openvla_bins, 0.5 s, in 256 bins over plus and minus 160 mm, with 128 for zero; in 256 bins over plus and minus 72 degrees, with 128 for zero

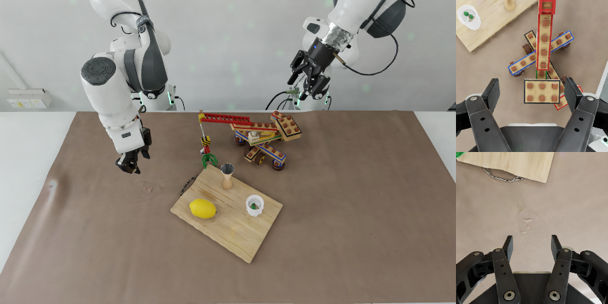R -265 35 812, -1 59 81, -34 76 -56, 56. L 214 -192 834, -38 64 66, -33 -76 55, 74. Camera 897, 1 -59 -81

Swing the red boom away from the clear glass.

128 128 128 128 128 128 163 128 128 128 128 128 128 216
